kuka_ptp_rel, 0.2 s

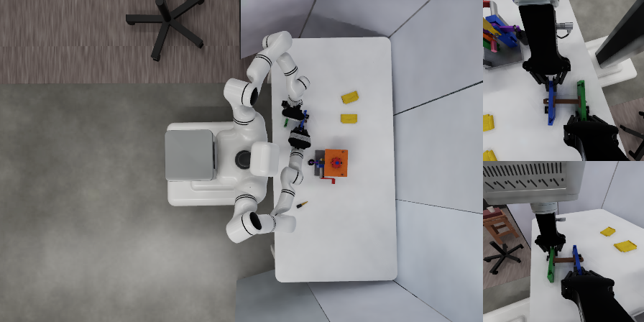R joints 39 124 -147 -64 -137 -21 168, 273 162 38, 21 70 -68, 96 -28 1, 10. L joints -29 -71 149 96 113 53 -122, 223 255 21, -1 -14 -99, -96 27 -2, 10. Camera -17 -50 2007, 0 3 -100, 100 -2 0

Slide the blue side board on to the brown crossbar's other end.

R: PTP_REL {A1 0.88, A2 -0.17, A3 -0.77, A4 0.55, A5 1.48, A6 0.65, A7 -0.45}
R: GRIP(25.0)
L: PTP_REL {A1 -0.01, A2 0.00, A3 0.00, A4 -0.01, A5 -0.02, A6 -0.01, A7 -0.08}
L: GRIP(24.9)
